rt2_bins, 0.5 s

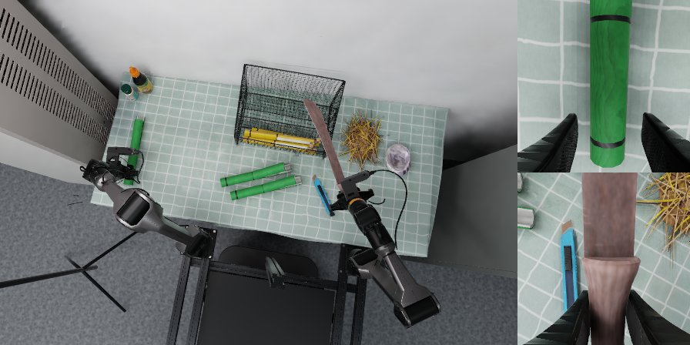R 220 -205 163, 43 7 -90, 45 -88 14, 26. L 224 602 56, 18 -2 -98, 2 -100 2, 47. Camera 40 73 1308, 19 2 -98, 11 -99 0

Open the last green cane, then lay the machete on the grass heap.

0 128 128 128 128 128 128 255 126 128 106 127 131 127 132
